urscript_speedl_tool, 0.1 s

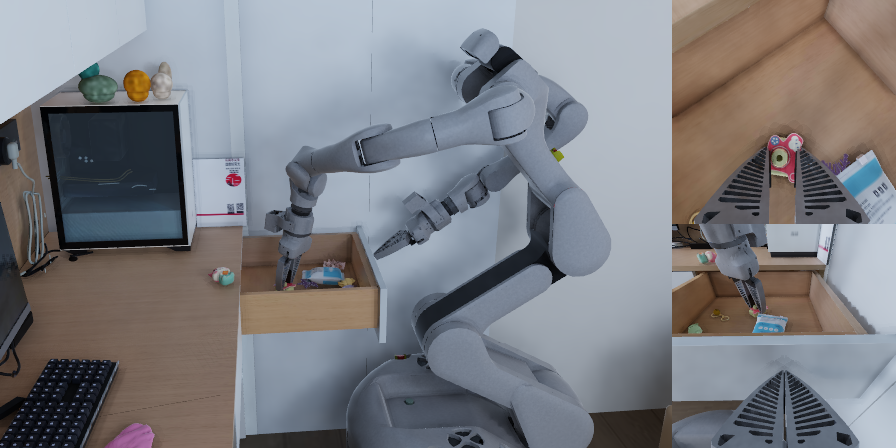R 126 822 1988, -81 57 -8, -10 1 100, 0. L -147 867 1875, -21 97 12, 51 0 86, 32. Camera 768, 0 34 94, 100 0 0

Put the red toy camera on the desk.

speedl(in_tool([0.000, 0.000, 0.000, 0.00, 0.00, 0.00]), a=5) # right
rq_move(255) # right
speedl(in_tool([0.004, 0.002, -0.008, 0.00, 0.00, 0.00]), a=5) # left
rq_move(255) # left
